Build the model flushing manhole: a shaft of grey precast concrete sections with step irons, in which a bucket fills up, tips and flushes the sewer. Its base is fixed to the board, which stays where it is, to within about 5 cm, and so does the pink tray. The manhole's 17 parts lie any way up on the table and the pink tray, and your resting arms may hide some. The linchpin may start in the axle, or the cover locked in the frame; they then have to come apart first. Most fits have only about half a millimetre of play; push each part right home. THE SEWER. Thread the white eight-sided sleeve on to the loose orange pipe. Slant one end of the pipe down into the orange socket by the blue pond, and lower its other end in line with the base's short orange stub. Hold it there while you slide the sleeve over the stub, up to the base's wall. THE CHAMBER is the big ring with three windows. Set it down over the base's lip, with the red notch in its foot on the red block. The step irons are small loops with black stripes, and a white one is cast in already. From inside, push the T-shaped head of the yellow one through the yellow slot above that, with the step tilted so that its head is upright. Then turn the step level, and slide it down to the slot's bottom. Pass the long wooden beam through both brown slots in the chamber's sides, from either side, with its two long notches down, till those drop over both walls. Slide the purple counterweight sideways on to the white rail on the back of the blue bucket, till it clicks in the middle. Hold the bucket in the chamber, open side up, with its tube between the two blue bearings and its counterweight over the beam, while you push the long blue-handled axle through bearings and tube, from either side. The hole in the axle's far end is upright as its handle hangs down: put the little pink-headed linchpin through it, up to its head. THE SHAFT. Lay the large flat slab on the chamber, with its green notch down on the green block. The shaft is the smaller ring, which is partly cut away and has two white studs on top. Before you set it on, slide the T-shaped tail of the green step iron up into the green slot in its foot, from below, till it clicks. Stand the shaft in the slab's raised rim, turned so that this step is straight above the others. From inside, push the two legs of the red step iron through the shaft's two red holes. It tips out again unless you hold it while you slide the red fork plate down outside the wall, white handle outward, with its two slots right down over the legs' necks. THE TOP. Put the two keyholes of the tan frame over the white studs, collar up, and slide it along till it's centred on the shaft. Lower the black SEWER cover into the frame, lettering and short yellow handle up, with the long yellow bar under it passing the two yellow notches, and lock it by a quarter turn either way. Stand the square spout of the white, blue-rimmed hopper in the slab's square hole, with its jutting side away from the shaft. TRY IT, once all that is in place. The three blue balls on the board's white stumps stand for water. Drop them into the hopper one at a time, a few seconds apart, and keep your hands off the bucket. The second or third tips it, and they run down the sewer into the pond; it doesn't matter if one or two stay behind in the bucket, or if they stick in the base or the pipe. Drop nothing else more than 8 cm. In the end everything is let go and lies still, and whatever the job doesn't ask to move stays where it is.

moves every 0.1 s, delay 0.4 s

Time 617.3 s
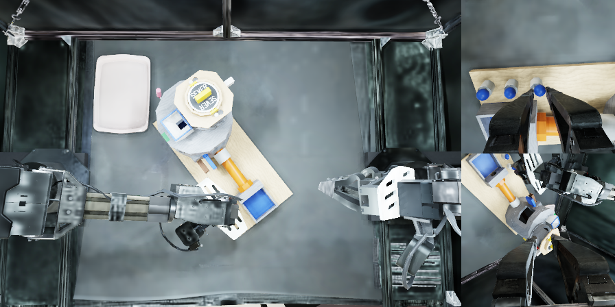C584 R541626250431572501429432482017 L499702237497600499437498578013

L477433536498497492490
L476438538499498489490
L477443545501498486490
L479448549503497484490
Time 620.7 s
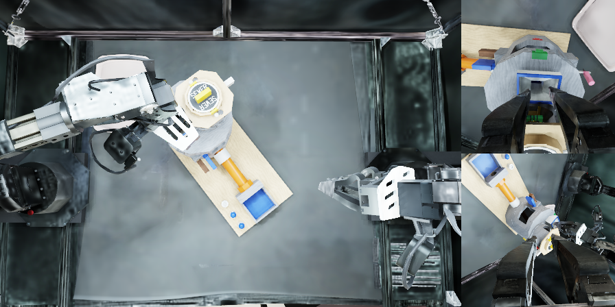C584 R541626250431572501429432482017 L474661281500600499428500569022

hold
hold
L500496500
L501492498
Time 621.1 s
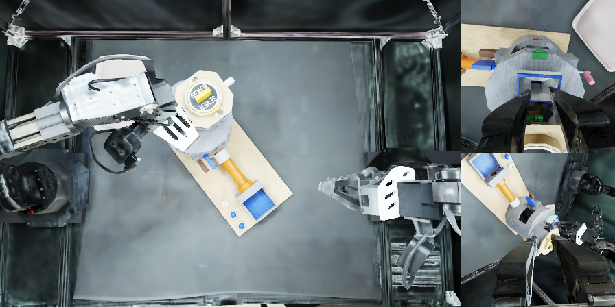C584 R541626250431572501429432482017 L474661281500600499428500569022

L505485491499502500508
L508480484498504500508
L516490465496510501505
L522502449495514503500
L530521443498518503500
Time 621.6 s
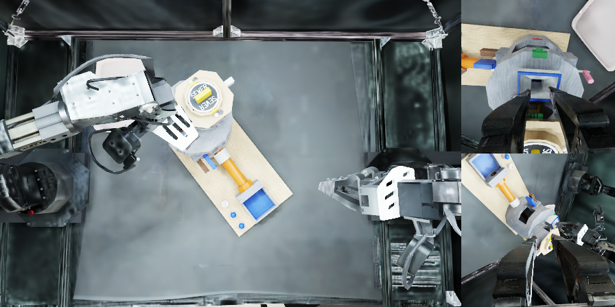C584 R541626250431572501429432482017 L474658281500600499428501569025

L533534443502520502500
L536543448505521500500
L538546451505521499500
L537548452503521498500
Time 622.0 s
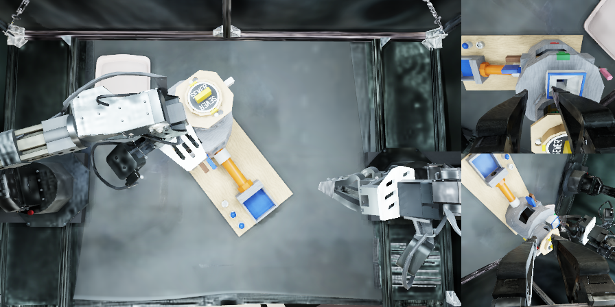C584 R541626250431572501429432482017 L481658266497600495439502579029

L536547452502521498500
L532545451500519498500
L529544451499518498500
L519540463499513498500
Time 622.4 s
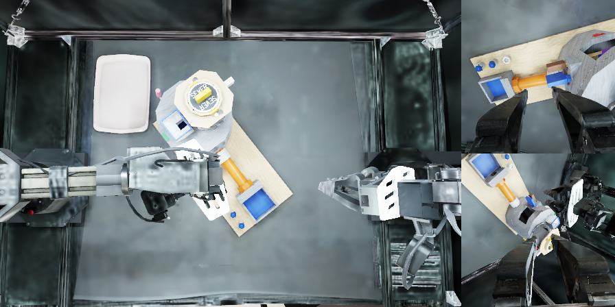C584 R541626250431572501429432482017 L496675246497600501464498593029

L511536476499508499500
L505520489499504499500
L501509498
L499503500
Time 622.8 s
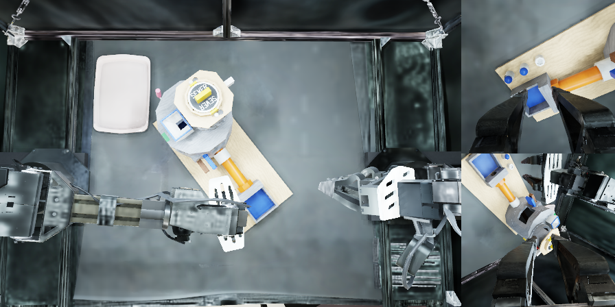C584 R541626250431572501429432482017 L505691230500600500482500598029

L498502501
L498502501
L498501501
L497501501
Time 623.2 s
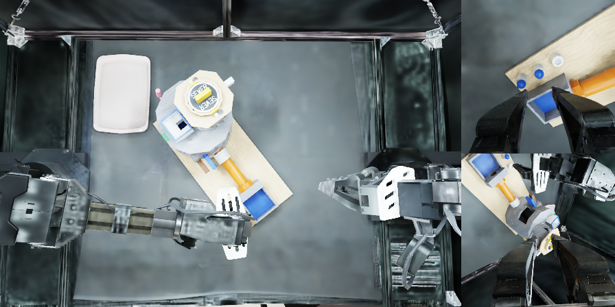C584 R541626250431572501429432482017 L507694228501600500484500599029

L498501501
hold
hold
hold
hold
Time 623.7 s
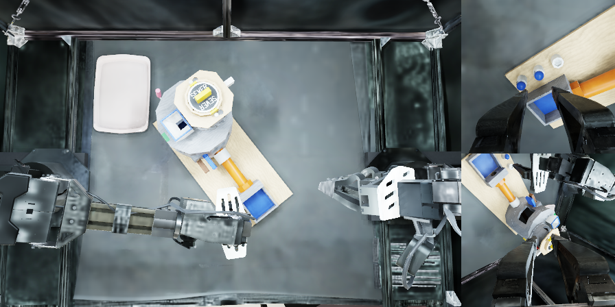C584 R541626250431572501429432482017 L506695228500600500485500599029

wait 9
L501505501
L501511502
L501516502
L500518503
L499519502
L498519501
L499515501
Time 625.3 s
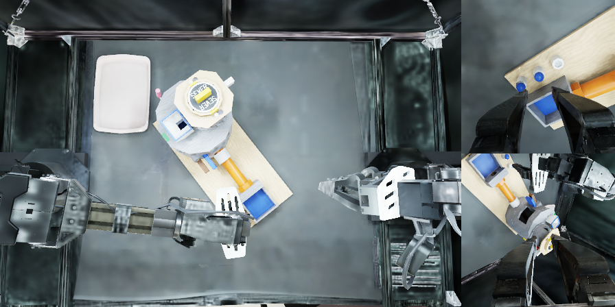C584 R541626250431572501429432482017 L506696229501600500485501599029

L499515501
L498516501
L498517501
L498516501
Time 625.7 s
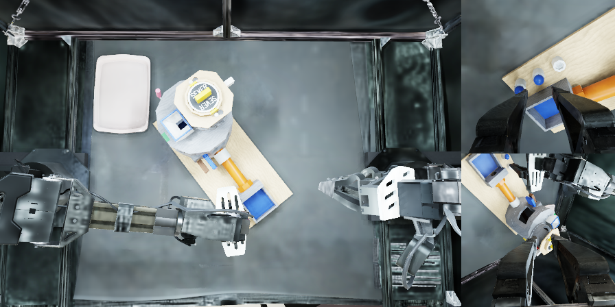C584 R541626250431572501429432482017 L507699229502600499485501599029

L498513501
L499511501
L498510501
L498509501
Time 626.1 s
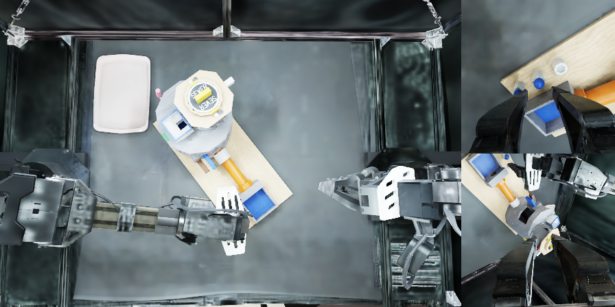C584 R541626250431572501429432482017 L507702229502600499485501599029

L498508501
L498508502
L499506501
L500504501
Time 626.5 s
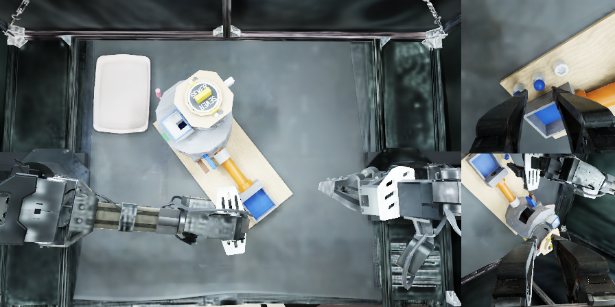C584 R541626250431572501429432482017 L507702229502600499485501599029

L500502501
hold
hold
hold
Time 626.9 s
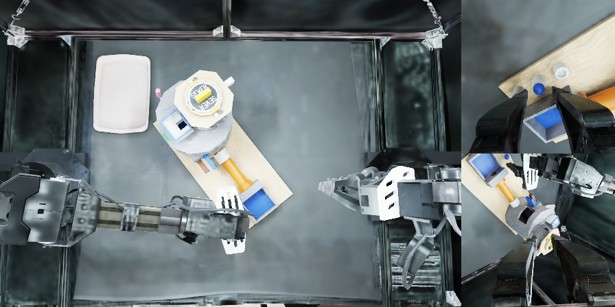C584 R541626250431572501429432482017 L506704229500600500485500599029

L500500500500499500470
L500500500500499500470
L500500501500499500484
L500500501500499500487
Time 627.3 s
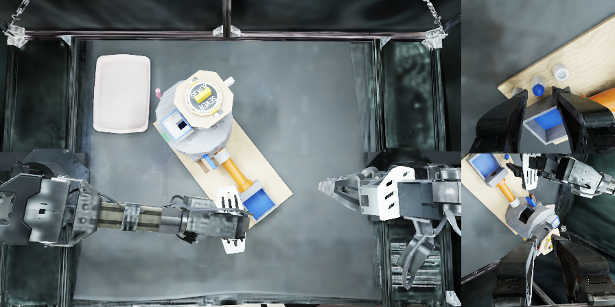C584 R541626250431572501429432482017 L506704229500600500485500599029

L500500501500499500487
L500500501500499500487
hold
hold
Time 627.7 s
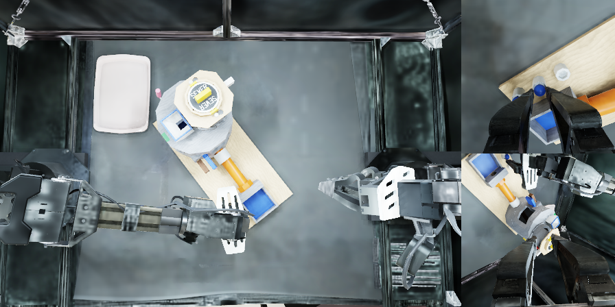C584 R541626250431572501429432482017 L506704229500600499485501599014

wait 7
L500496500
L501491501
L496476505500498501490
L493463509500497502490
L483448520500493503490
L474440528500490503490
L469437535500487501490
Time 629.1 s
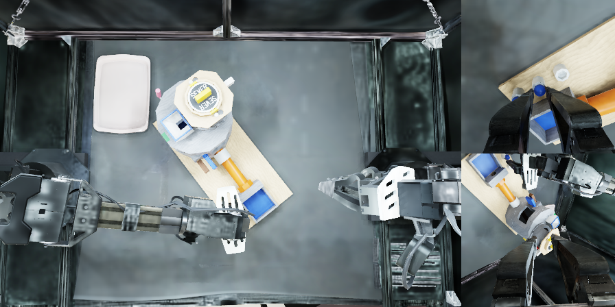C584 R541626250431572501429432482017 L505703230498600500483500599014

L466439539500486499490
L468441541501485495490
L471443543502485492490
L474448548503483489490
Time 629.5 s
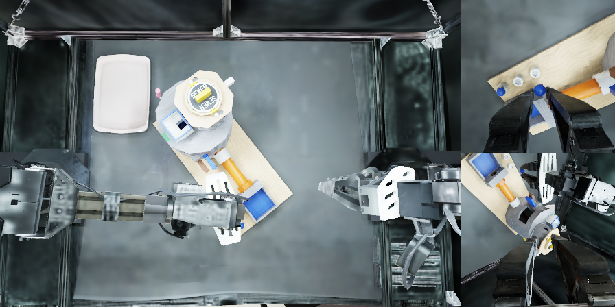C584 R541626250431572501429432482017 L497686241493600500471498596013

L475451551503482488490
L474462553502481493490
L474472553500480497490
L477493542497484503490
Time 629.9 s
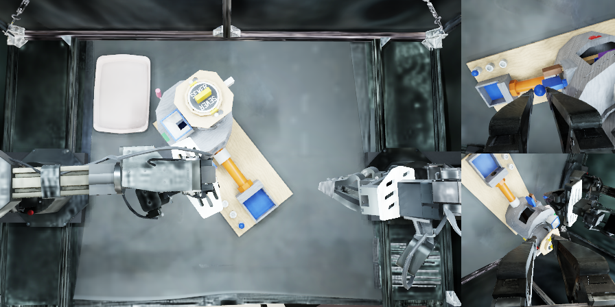C584 R541626250431572501429432482017 L487666258501600502452499588013

L482506531495487506490
L492512514496494505490
L499514503498498502490
L504510496
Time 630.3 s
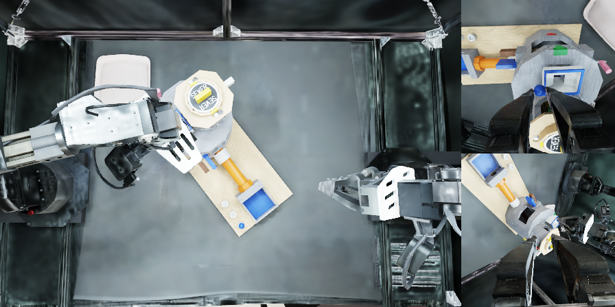C584 R541626250431572501429432482017 L476657278504600503431500573013

L503507495
L503504494
L503503494
L503503494
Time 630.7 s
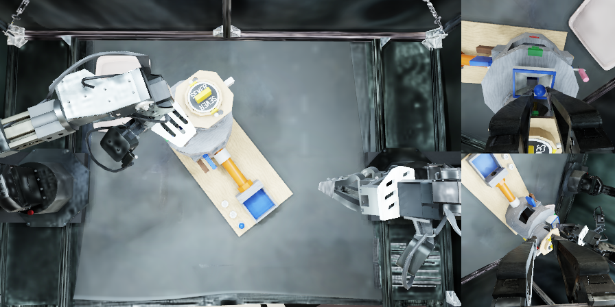C584 R541626250431572501429432482017 L473660283501600501426500568013

L503503494
L503502496
L502502496
L502501498
hold
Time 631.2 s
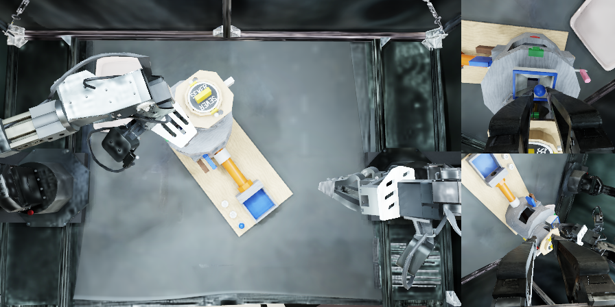C584 R541626250431572501429432482017 L474660282501600501427500568013

hold
hold
hold
L500499500500500500514
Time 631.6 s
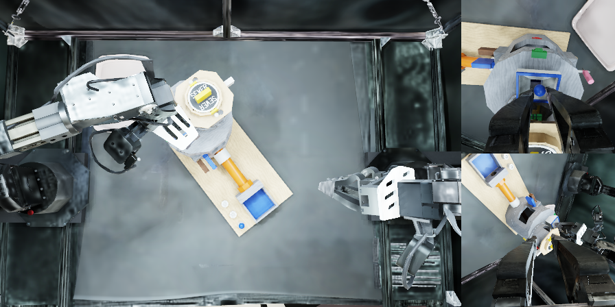C584 R541626250431572501429432482017 L474661281500600500427500568013

L500499500500500500512
L500499500500500500509
hold
hold
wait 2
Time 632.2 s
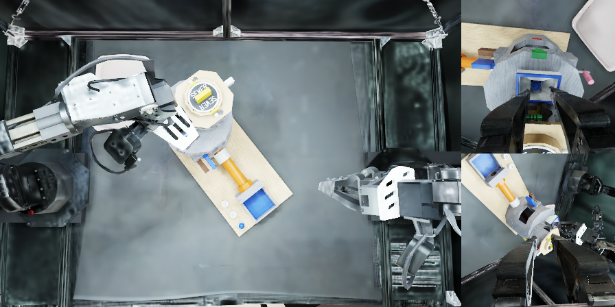C584 R541626250431572501429432482017 L474661281500600500427500569024

hold
hold
hold
hold
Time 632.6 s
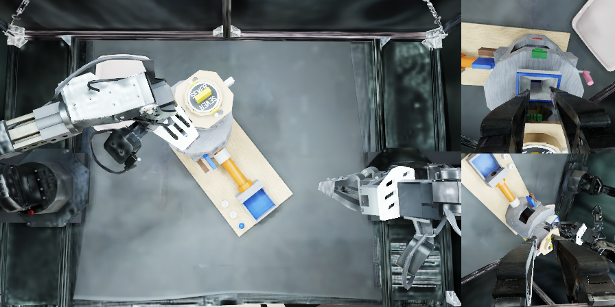C584 R541626250431572501429432482017 L474661281500600500427500569024

hold
hold
hold
hold
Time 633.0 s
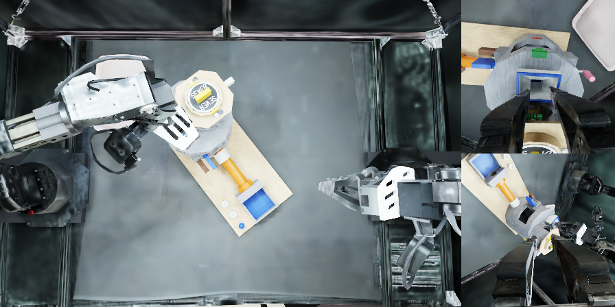C584 R541626250431572501429432482017 L474661281500600500427500569024

hold
hold
hold
hold
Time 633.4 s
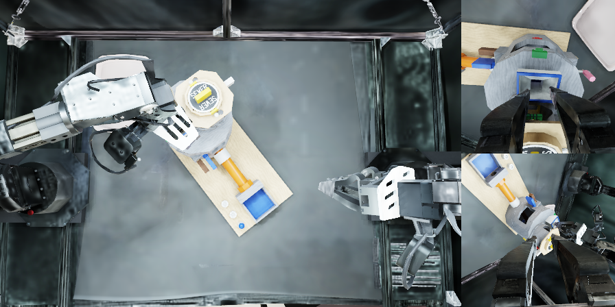C584 R541626250431572501429432481017 L474661281500600500427500569024

hold
hold
hold
hold
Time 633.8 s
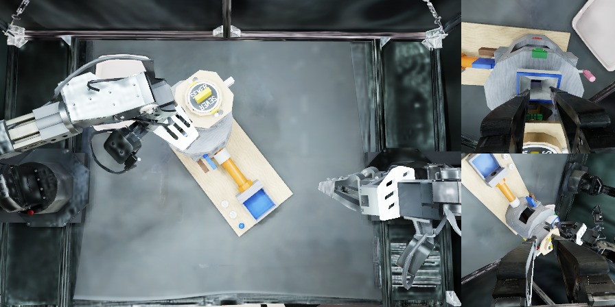C584 R541626250431572501429432481017 L474661281500600500427500569024

hold
hold
hold
hold
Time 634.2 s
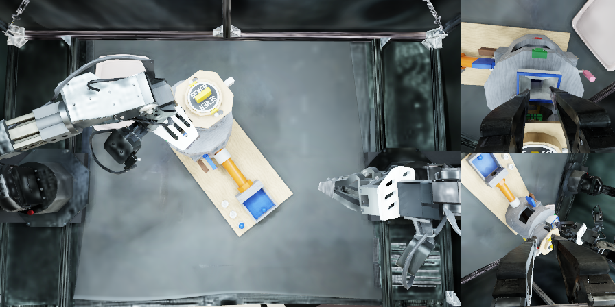C584 R541626250431572501429432481017 L474661281500600500427500569024

hold
hold
hold
hold
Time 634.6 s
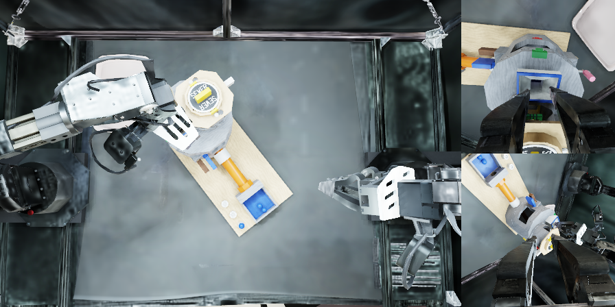C584 R541626250431572501429432481017 L474661281500600500427500569024

hold
hold
hold
hold
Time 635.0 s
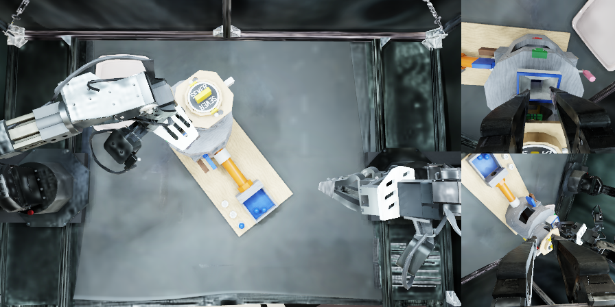C584 R541626250431572501429432481017 L474661281500600500427500569024

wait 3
L500497500
L501493499
L503486495500502500500
L504481490500503500500
L512488472500510501500
L519497455499515501500
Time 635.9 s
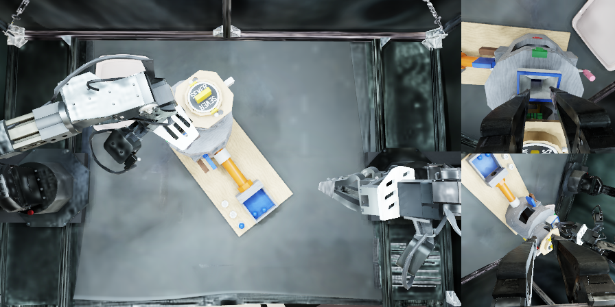C584 R541626250431572501429432481017 L474660281500600500427500569024

L524510443499521503513
L525519440500524505513
L528529442500524506508
L530535446500522506500
